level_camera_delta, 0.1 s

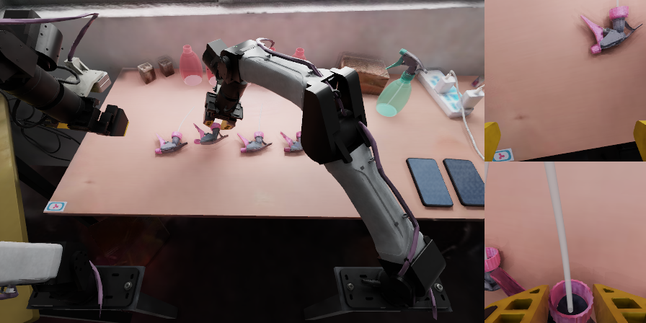R -76 504 502, -36 93 9, 93 35 6, 31. L -314 379 370, 7 93 35, 98 0 -18, 94. Camera 558, 0 81 59, 100 0 0

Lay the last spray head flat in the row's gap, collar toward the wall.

R502514498499500499469 L500500500500500500501
